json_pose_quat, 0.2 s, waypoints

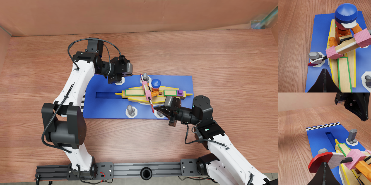R 232 -45 190, 35 89 -28, 93 -36 0, 0. L 391 63 189, 5 -79 -61, -99 4 -13, 0. Camera 32 32 909, 36 -1 -93, -4 -100 0
{"right": {"position": [0.232, -0.045, 0.190], "rotation": [0.338, -0.659, -0.453, -0.496], "gripper": 0.000}, "left": {"position": [0.391, 0.063, 0.189], "rotation": [0.277, 0.600, -0.666, 0.347], "gripper": 0.000}}

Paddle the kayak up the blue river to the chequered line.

{"right": {"position": [0.236, -0.031, 0.185], "rotation": [0.320, -0.681, -0.427, -0.502]}, "left": {"position": [0.364, 0.071, 0.241], "rotation": [0.315, 0.588, -0.644, 0.376]}}
